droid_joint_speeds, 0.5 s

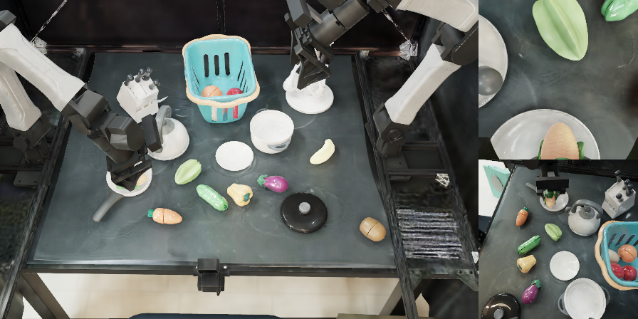R joints 1 70 93 -70 0 0, -30 -195 313, -8 69 -72, 99 11 0, 73. L joints -20 85 47 -33 -12 -37, -104 208 34, 6 -37 -93, -97 -24 3, 43. Camera -828 -54 1036, 62 -1 -79, -2 -100 0

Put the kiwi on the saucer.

[0.00, 0.00, 0.00, 0.00, 0.00, 0.00, 0.02, 0.00, 0.00, 0.00, 0.00, 0.00, 0.00, 0.22]
